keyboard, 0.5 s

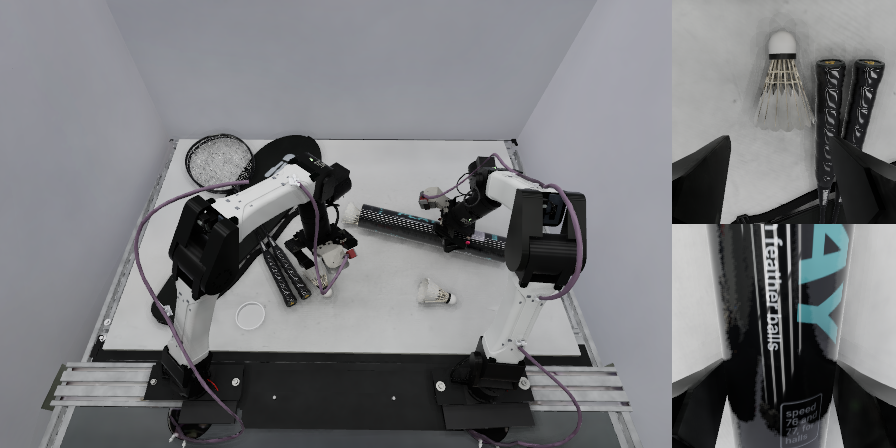R 295 825 526, -42 90 12, 26 0 97, 68. L -50 752 426, 15 93 -35, -86 -6 -51, 76. Camera 854, -1 82 57, 100 1 0

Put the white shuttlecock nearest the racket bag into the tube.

R> x28 L> d4 f42 w3 k5 q3 j7 x6
